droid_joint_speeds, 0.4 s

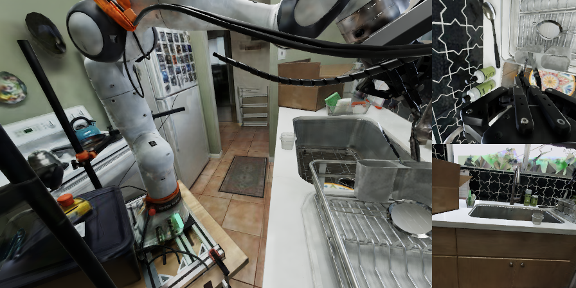R joints -1 -9 -46 -113 -7 140 -85, 496 438 288, 40 39 -83, -63 -54 -56, 8. Camera 572 -78 410, -77 46 -44, 56 82 -13

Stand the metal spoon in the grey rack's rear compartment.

[-0.02, 0.04, -0.02, -0.32, 0.02, 0.44, -0.02, 1.00]
